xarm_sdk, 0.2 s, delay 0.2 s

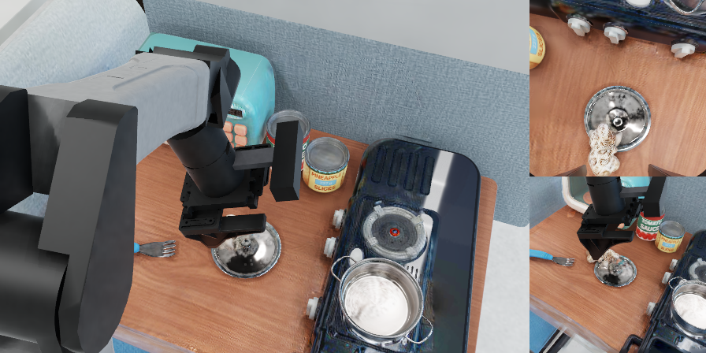R 322 42 69, 8 -28 -96, -97 -26 -1, 66. Camera 16 -144 649, 55 21 -81, 35 -94 0
arm.set_servo_cartesian([322.4, 42.3, 69.0, -179.6, -16.7, -75.3])
arm.set_gripper_position(762)

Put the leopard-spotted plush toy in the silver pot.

arm.set_servo_cartesian([335.4, 61.4, 65.2, -180.5, -18.8, -76.5])
arm.set_gripper_position(764)
